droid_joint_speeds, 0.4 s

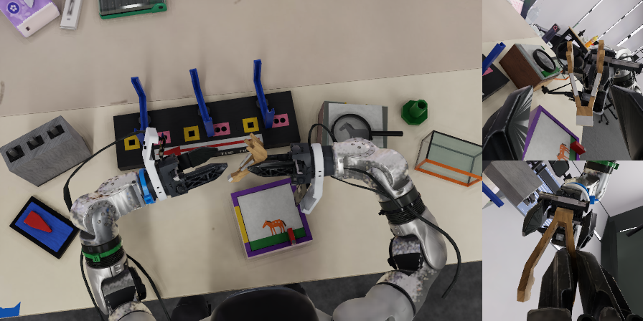R joints -44 -51 17 -1 -98 -54 -48, 276 -26 196, 4 100 -6, -76 7 64, 6. L joints -36 25 16 -7 -70 80 -31, 298 33 190, 28 -96 -2, -65 -21 73, 60. Camera 70 17 958, 28 -3 -96, -11 -99 0

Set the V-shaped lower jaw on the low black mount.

[0.00, -0.02, 0.05, 0.00, 0.03, 0.04, 0.00, 1.00, -0.07, 0.09, -0.15, 0.15, -0.38, -0.11, 0.23, 0.27]
